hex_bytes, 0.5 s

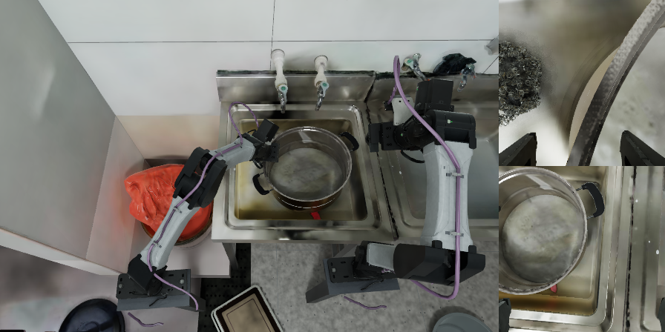R 347 674 431, -4 88 48, 100 1 7, 90. L 67 1029 586, 31 88 36, 95 -25 -21, 50. Camera 1137, -1 89 46, 100 1 0

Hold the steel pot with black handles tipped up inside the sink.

8008008008008008000008388237887F67EE7F2914
